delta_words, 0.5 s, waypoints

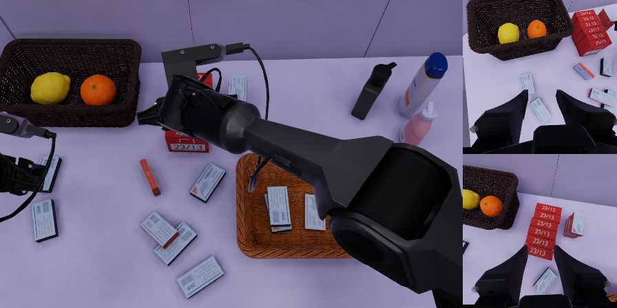R -80 553 388, -15 82 55, 97 2 23, 48. L -343 550 270, 15 86 49, 96 -1 -28, 54. Camera 685, 0 88 47, 100 0 0

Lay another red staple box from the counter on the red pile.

R left 74 down 55 near 80 tipnear 4 ccw 14 tipright 3 close 7 L right 0 tipaway 0 open 1
